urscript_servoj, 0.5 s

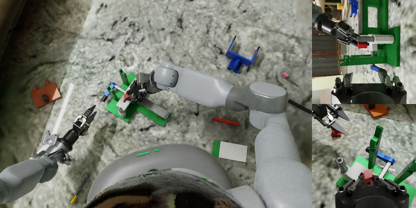R joints -16 68 -53 62 24 -19 -32, 454 58 90, 7 58 -81, 99 -14 -1, 18. L joints 27 -43 81 -59 28 -2 -57, 415 196 125, 68 -68 -25, -19 17 -97, 61. Camera 115 -5 1261, 24 -5 -97, -20 -98 0
servoj([-0.2722, 1.1915, -0.9263, 1.0841, 0.4170, -0.3328, -0.5620]) # right
rq_move(209) # right
servoj([0.4781, -0.7496, 1.4058, -1.0325, 0.4812, -0.0314, -0.9991]) # left
rq_move(95) # left

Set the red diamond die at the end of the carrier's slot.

servoj([-0.2725, 1.1916, -0.9276, 1.0832, 0.4180, -0.3271, -0.5640]) # right
rq_move(168) # right
rq_move(93) # left
